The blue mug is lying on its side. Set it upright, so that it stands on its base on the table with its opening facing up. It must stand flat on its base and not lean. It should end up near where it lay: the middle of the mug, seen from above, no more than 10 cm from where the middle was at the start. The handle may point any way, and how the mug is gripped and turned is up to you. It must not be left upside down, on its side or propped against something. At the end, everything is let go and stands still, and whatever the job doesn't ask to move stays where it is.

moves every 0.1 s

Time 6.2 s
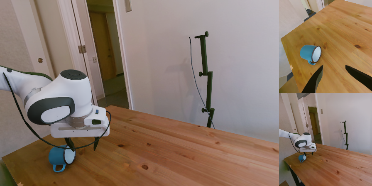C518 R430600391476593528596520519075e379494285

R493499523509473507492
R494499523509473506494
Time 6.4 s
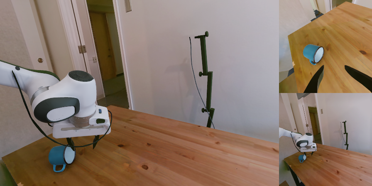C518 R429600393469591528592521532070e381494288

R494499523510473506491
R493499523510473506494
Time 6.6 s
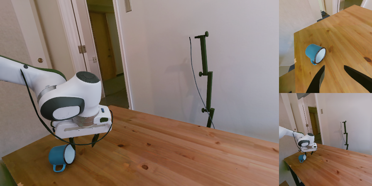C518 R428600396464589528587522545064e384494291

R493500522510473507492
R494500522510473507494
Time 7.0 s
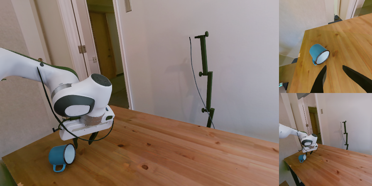C518 R425601400453585525573521565055e387495299

R494501521510473506492
R494501520510473507494
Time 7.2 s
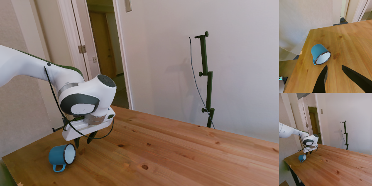C518 R423602402447582521560519578049e390496304

R495501519510473507492
R495502518510473507494
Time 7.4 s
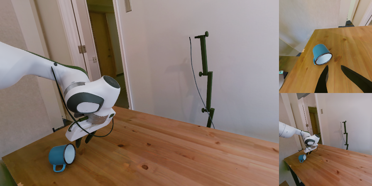C518 R422602404442580517548517586044e391497309

R496502517510474507493
R496502516510474506500
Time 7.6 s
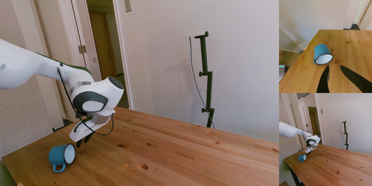C518 R421603405439578513539515591040e393499313

R498501513508481505500
R497500512508482505500
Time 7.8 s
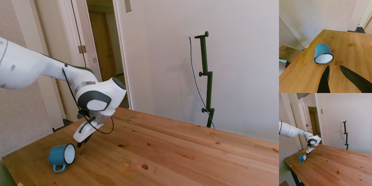C518 R421604407436576509527512596038e395501318

R495500510508481506500
R496498509507483505500
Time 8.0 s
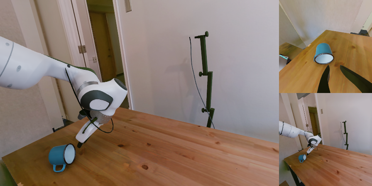C518 R420604407434575505518509598038e395502320

R496500508508482506500
R496501507508479506500
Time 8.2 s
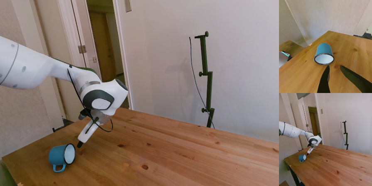C518 R418605408432573502509506599038e396503323

R498501505507483505500
R501500504504489504500
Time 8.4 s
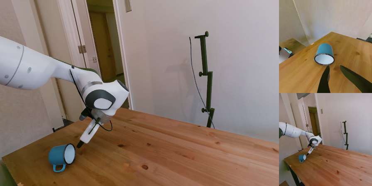C518 R417605409431572500503503600038e397504325

R503499502502494502500
R504497501501496502500
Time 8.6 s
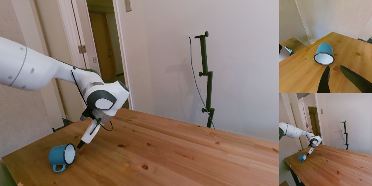C518 R417606409430572498500502600038e398505326

R503495500501497501500
R503495500501497501500
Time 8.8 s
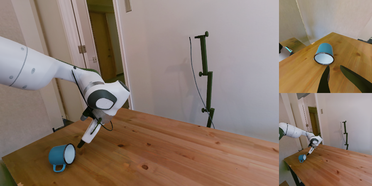C518 R418605409430571498499502600038e398505326

R503497500
R502499499
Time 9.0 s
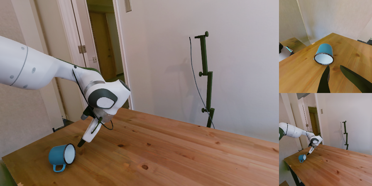C518 R418605410429571498498501600038e398505326

R501501499
R500502499
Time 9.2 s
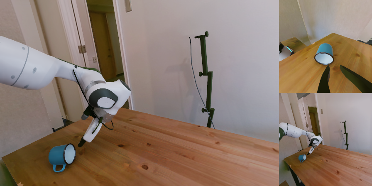C518 R418605410429571497497501600038e399506327

hold
hold
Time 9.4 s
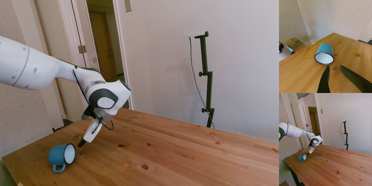C518 R418605409430571497497501600038e399506327

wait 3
R488507500
R475515501
